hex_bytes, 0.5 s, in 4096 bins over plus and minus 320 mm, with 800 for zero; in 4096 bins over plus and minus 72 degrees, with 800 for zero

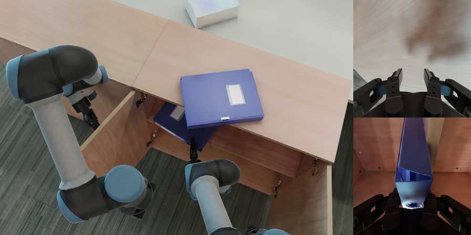R 83 1602 568, -10 0 100, 0 100 0, 33. L -371 1365 555, 48 61 -63, 13 -76 -64, 40. Camera 1213, 0 91 41, 100 0 0

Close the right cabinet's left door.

7BE7107047E77CE7E1FFD800800800800800800881
